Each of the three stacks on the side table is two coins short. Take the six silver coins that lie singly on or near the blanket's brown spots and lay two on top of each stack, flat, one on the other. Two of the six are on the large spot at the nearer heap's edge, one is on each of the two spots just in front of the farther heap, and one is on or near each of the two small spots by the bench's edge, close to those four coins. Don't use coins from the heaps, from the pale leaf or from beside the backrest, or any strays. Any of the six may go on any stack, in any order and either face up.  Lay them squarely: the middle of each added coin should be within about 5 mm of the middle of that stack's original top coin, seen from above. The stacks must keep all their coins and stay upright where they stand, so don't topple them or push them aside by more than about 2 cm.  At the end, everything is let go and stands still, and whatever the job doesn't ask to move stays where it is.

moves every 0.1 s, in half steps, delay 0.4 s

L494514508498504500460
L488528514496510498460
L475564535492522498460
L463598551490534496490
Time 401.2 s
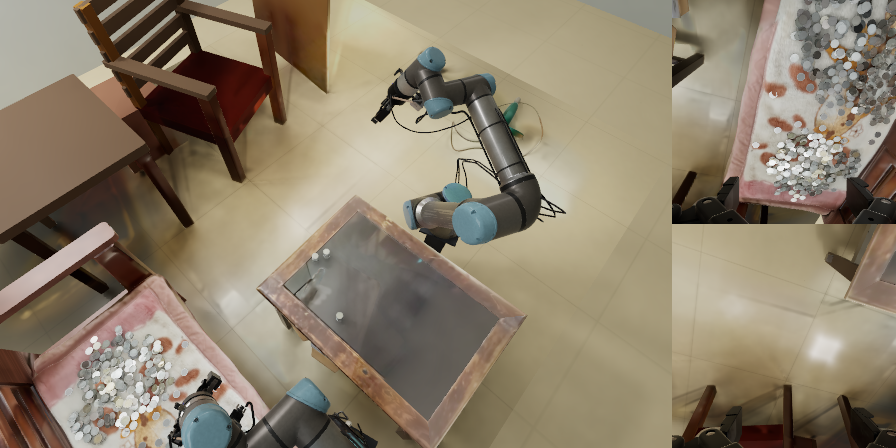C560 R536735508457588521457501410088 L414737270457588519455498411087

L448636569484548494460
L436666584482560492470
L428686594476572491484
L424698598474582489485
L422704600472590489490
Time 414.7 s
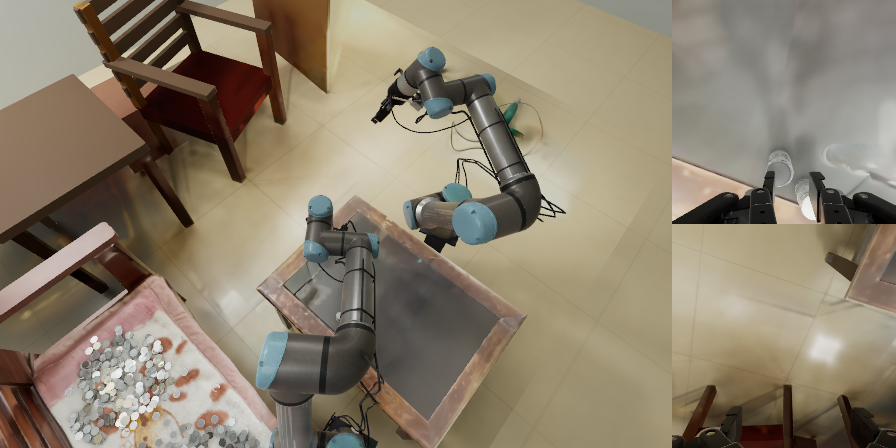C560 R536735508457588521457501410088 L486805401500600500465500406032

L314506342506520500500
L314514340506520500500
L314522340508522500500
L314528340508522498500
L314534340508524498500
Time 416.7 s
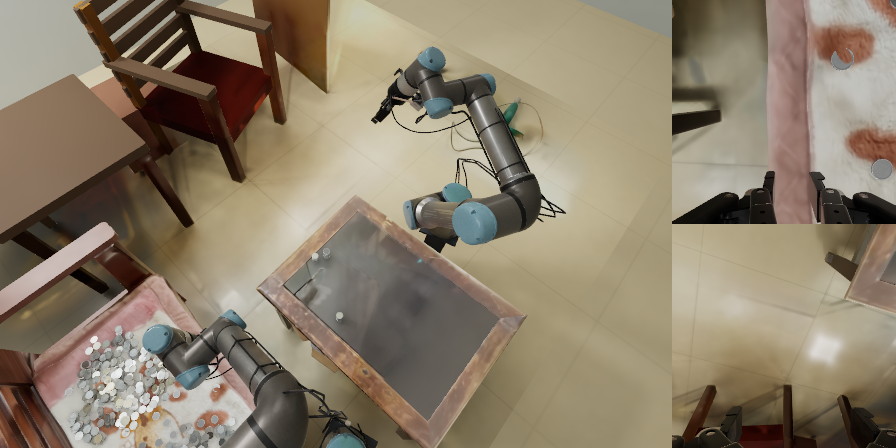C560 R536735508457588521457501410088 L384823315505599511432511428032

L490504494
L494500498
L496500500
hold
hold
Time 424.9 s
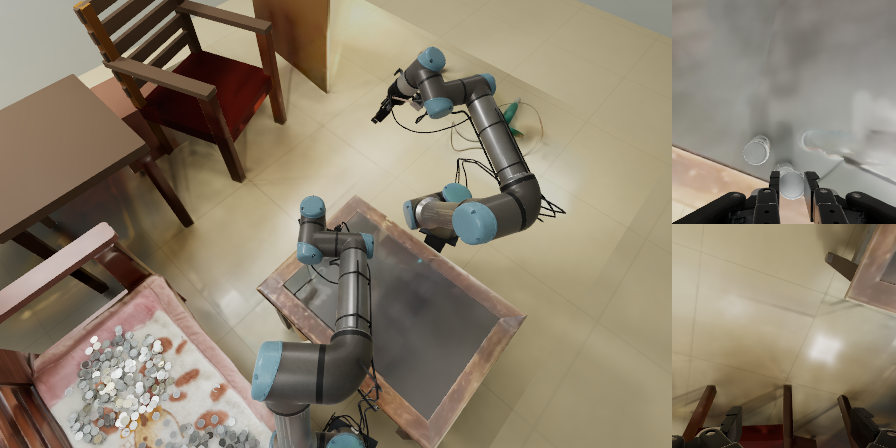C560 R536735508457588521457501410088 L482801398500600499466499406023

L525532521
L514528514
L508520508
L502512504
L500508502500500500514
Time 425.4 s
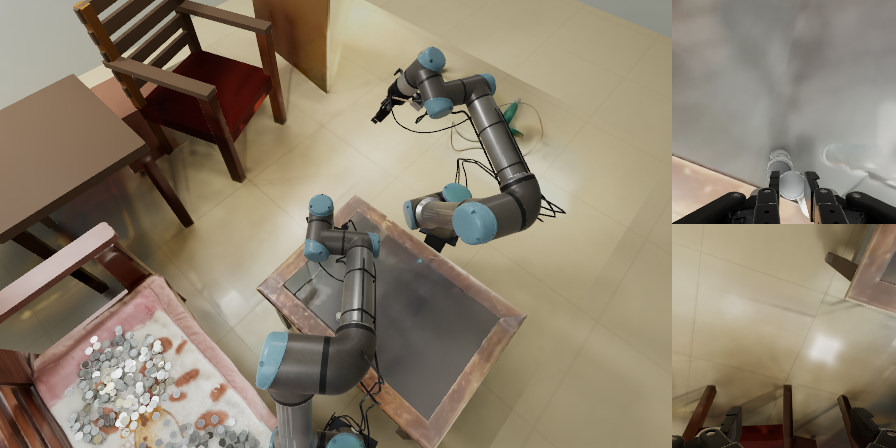C560 R536735508457588521457501410088 L488805403500600500466500406023

L500508500500500500509
L498506498500500500509
L498506498500500500509
L498504498500500500508
L498504498
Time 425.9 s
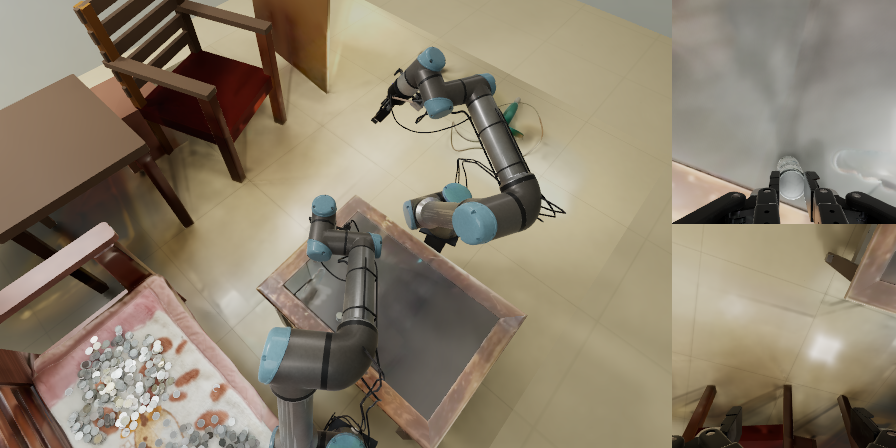C560 R536735508457588521457501410088 L490808404500600500466500406023

hold
hold
hold
hold
hold
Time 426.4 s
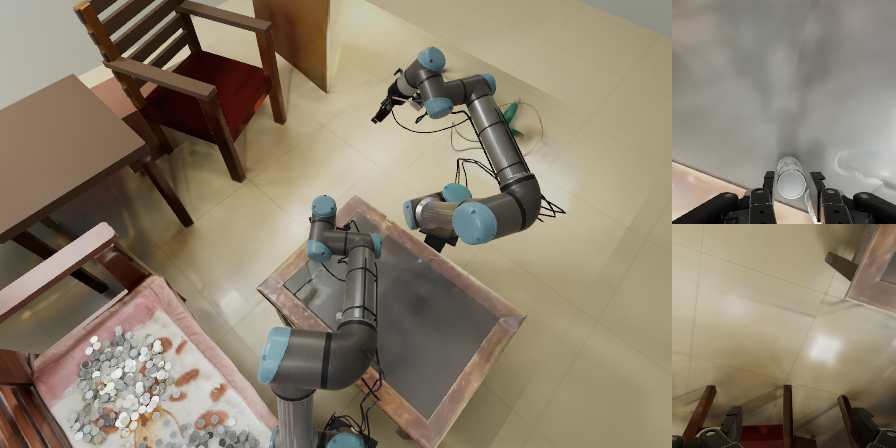C560 R536735508457588521457501410088 L490808404500600500466500406032

hold
L496486496
L492472492
L463456465
L435440442
L394442409502498498500
L363452379
L341468360
L328480348502496498500
L322492342
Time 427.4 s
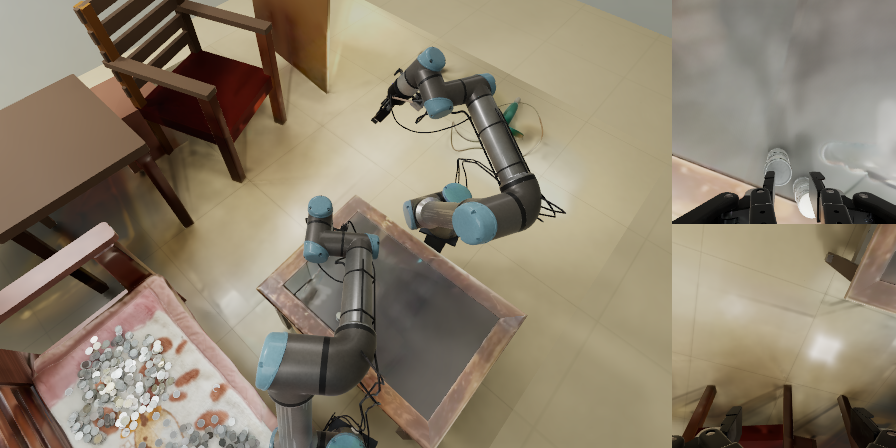C560 R536735508457588521457501410088 L486805401500600500466500406032

L318502340
L318512340502496498500
L316518338504496498500
L316524338504496498500
L318528338504496498500
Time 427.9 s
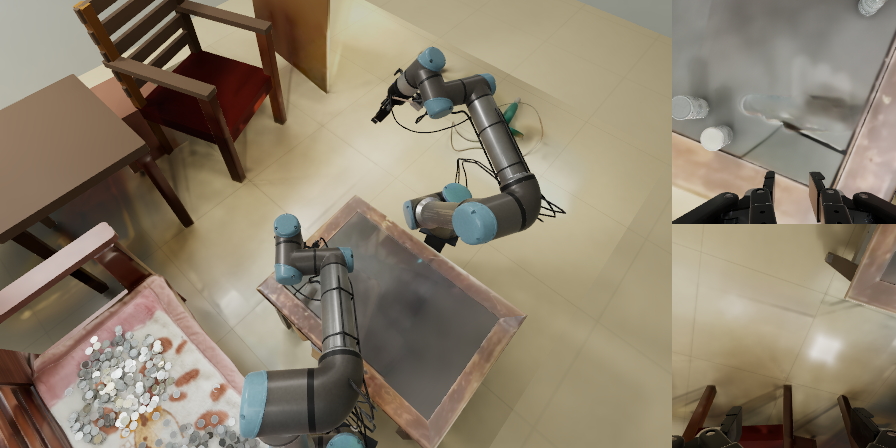C560 R536735508457588521457501410088 L462800380501600500467500405032

L318534340504496498500
L318538340502494498500
L320542340502494498500
L320546340502494498500
L322554340
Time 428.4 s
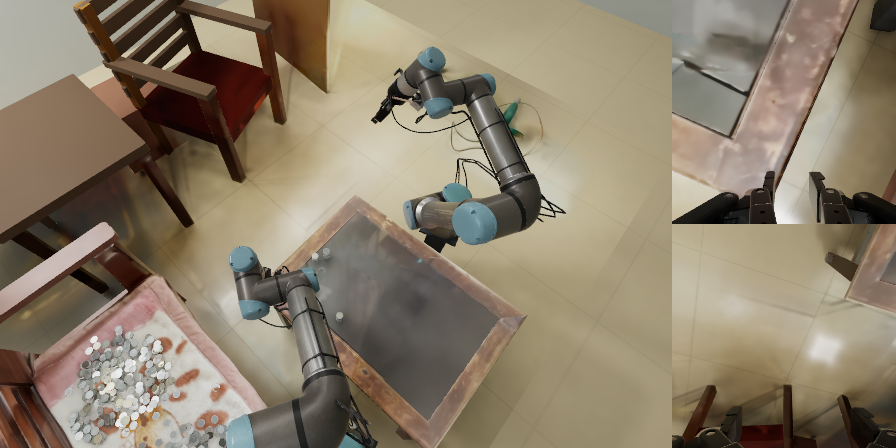C560 R536735508457588521457501410088 L434804356502600502469502405032

L322558340502496496500
L324564340
L324568340504496498500
L332570346
L340574352
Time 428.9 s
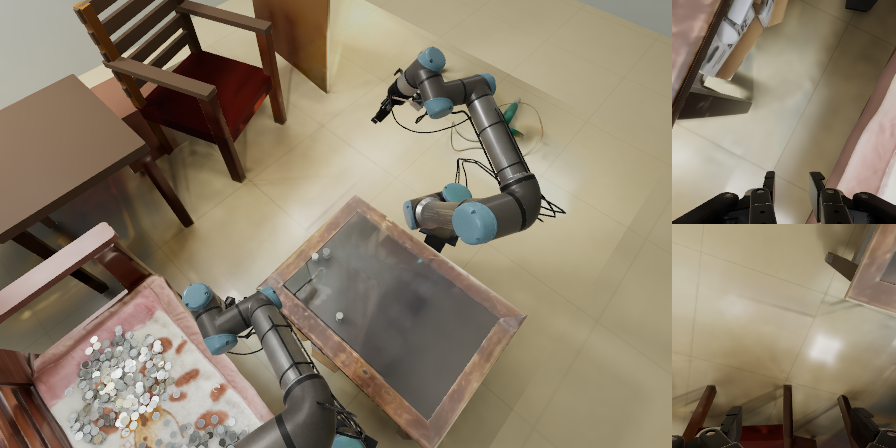C560 R536735508457588521457501410088 L407810332503600503472503404032

L363570369502498498500
L383566385
L412554410
L434544432
L459528457
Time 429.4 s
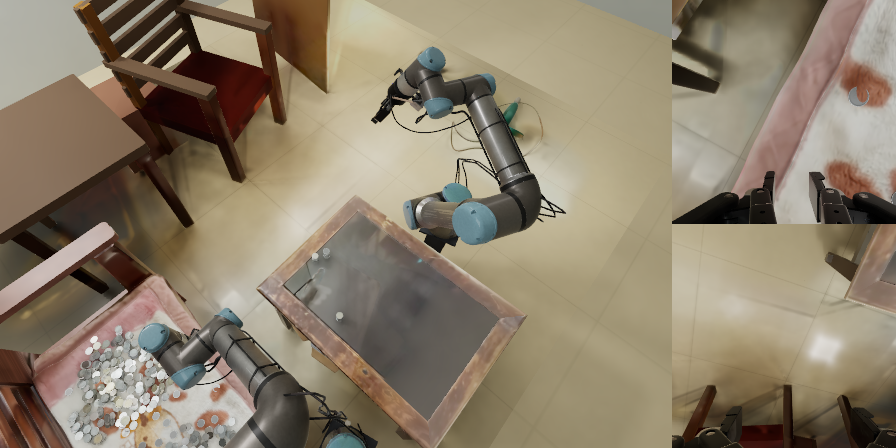C560 R536735508457588521457501410088 L381821309504600504474505404032

L475516475
L486508488
L492502496
L494500500
L496498502
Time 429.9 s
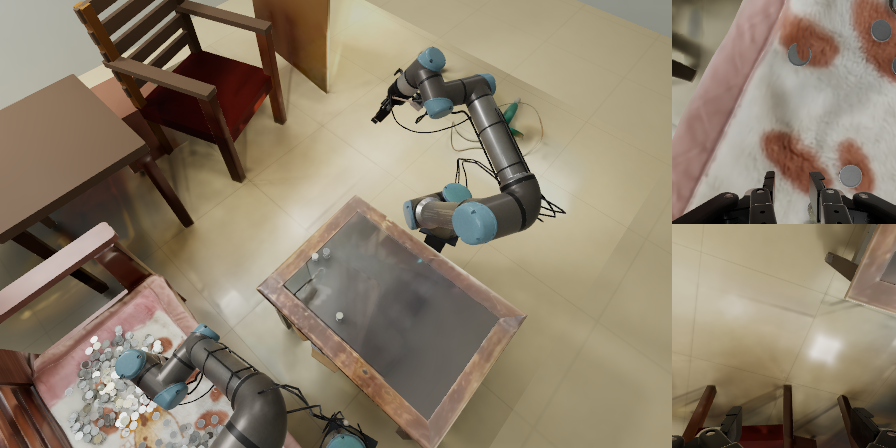C560 R536735508457588521457501410088 L368829296505600504474505404032

hold
hold
hold
hold
hold
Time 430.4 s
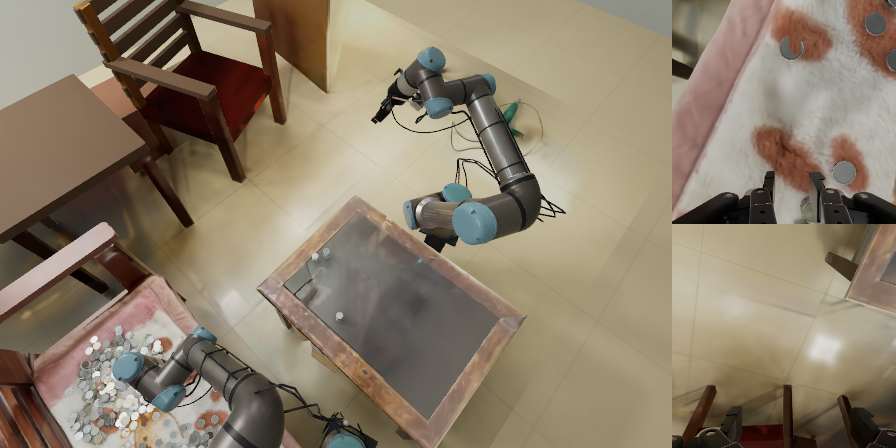C560 R536735508457588521457501410088 L367830295505600504474505404032

L498504484
L495510468
L489520440
L484530418
L486540420
L488544426
L493542448
L497540466
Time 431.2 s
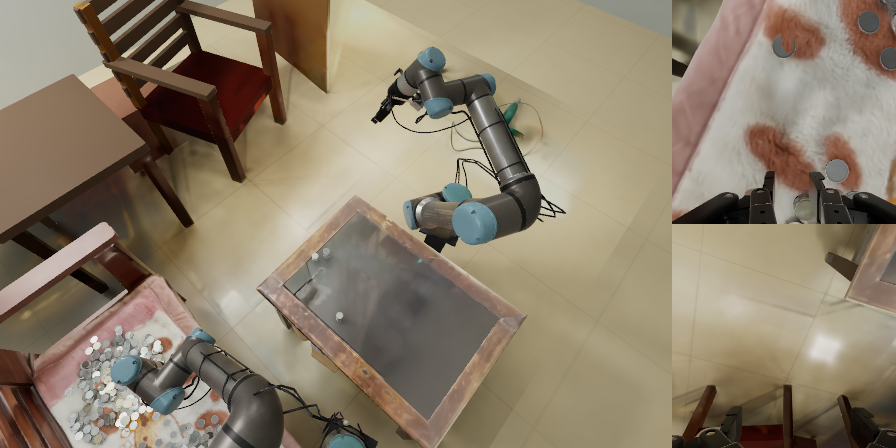C560 R536735508457588521457501410088 L366830292505600504474506404032

L500532480
L500524488
L502516494
L502510496
L502508496
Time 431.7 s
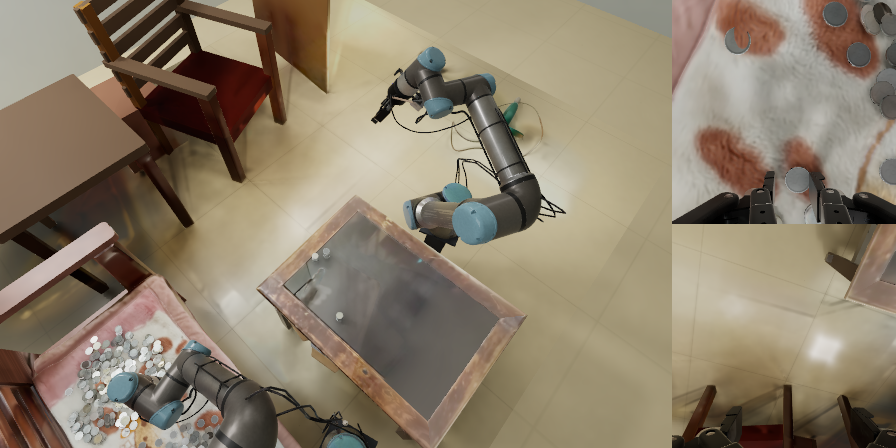C560 R536735508457588521457501410088 L364836282505600505474506404032

L502506496
L502504496
L502502496
hold
hold
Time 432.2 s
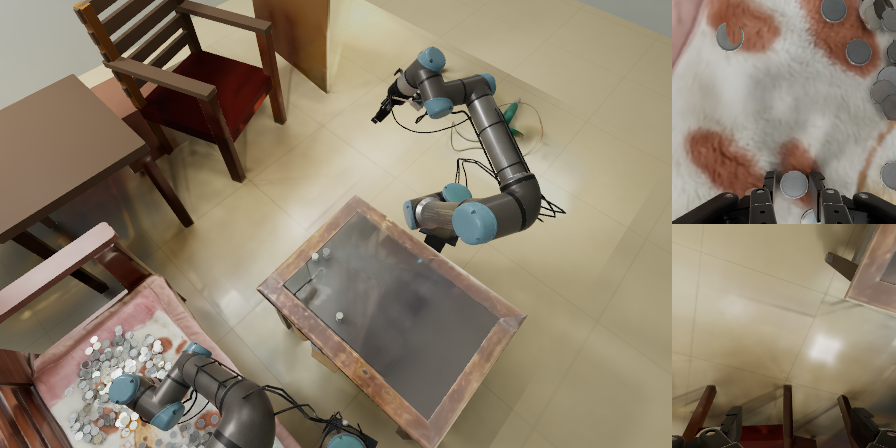C560 R536735508457588521457501410088 L364838282505600505474506404032

hold
L500500500
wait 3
L500502500498498500468
L500500500498498500468
L500500500500498500468
L500500500
L500500500500500500477
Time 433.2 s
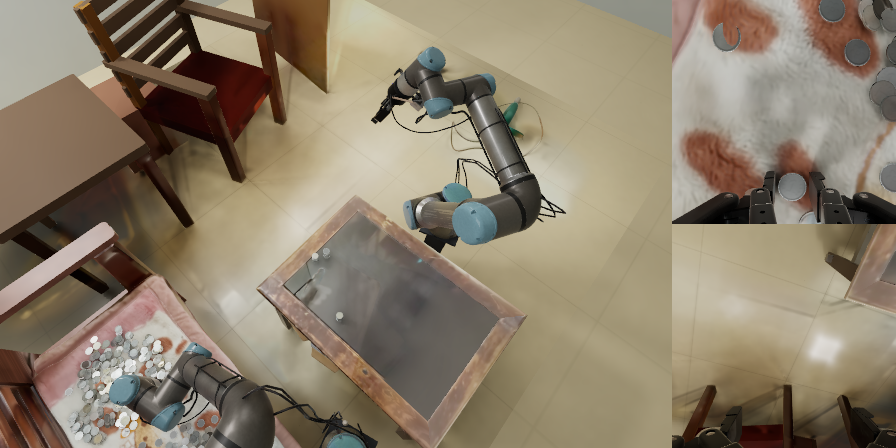C560 R536735508457588521457501410088 L364839282505600504474506404032

L500500500500500500477
L500500500500500500477
hold
L500484500
L500470500
L502430500
L500390504
L510346520
L525316533500502502490
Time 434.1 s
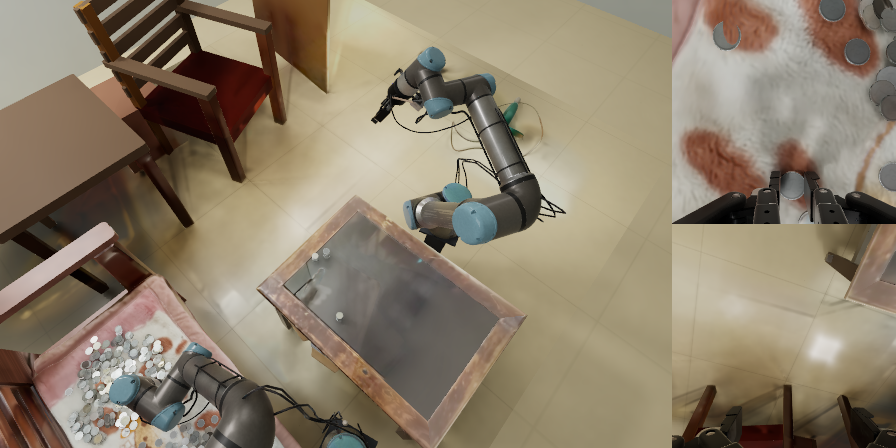C560 R536735508457588521457501410088 L364838281505600504474505403023

L558318567
L588330596500504504490
L617362625
L636390645
L652422656498504502490
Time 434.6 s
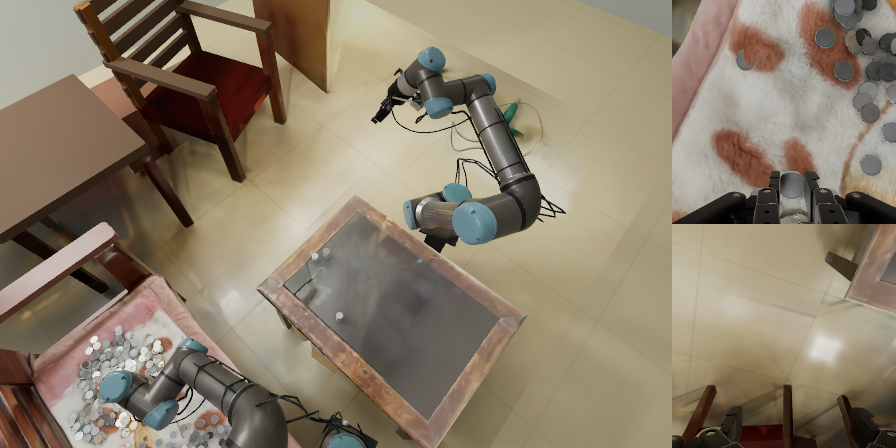C560 R536735508457588521457501410088 L366822283505600504474505403023

L658440664
L662456668498504502490
L666466670
L666476670498504504490
L668482670
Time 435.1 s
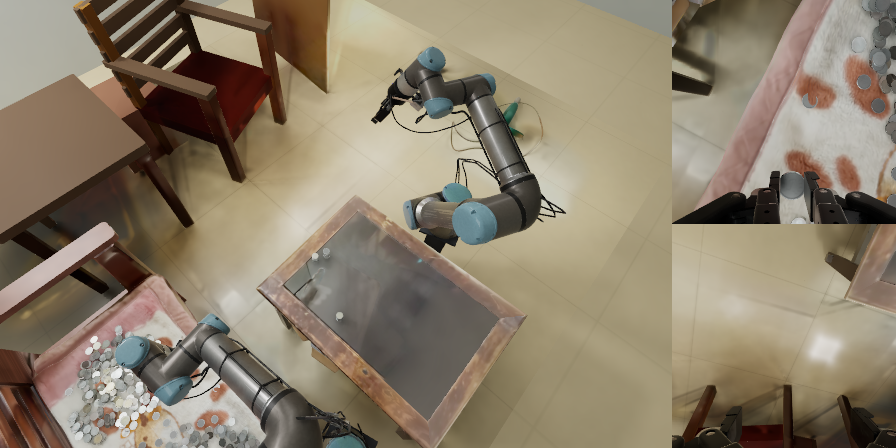C560 R536735508457588521457501410088 L383803301504600503472504404023

L668486670
L668490672498504502490
L668492672
L668496672498504502490
L668498674
